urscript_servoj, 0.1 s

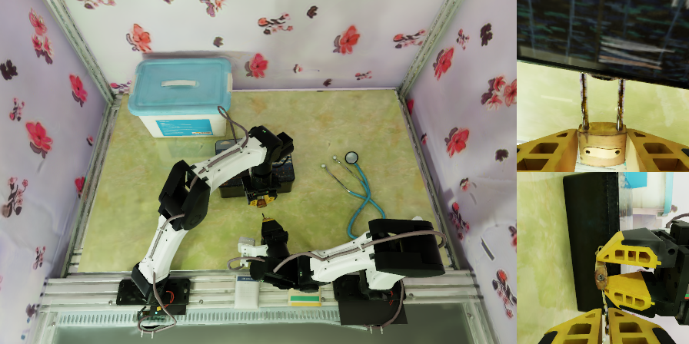R joints 88 89 30 15 67 -44, 168 -18 101, 92 25 -29, 30 1 96, 2. L joints -47 127 112 -85 10 -60, 243 -3 79, -25 1 -97, 22 -97 -7, 29. Camera -152 11 960, 49 -1 -87, -2 -100 0
servoj([1.5328, 1.5501, 0.5158, 0.2629, 1.1655, -0.7638]) # right
rq_move(251) # right
servoj([-0.8236, 2.2226, 1.9563, -1.4779, 0.1742, -1.0431]) # left
rq_move(175) # left

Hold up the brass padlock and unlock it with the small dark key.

servoj([1.5045, 1.5926, 0.5121, 0.3277, 1.1642, -0.8267]) # right
rq_move(255) # right
rq_move(255) # left
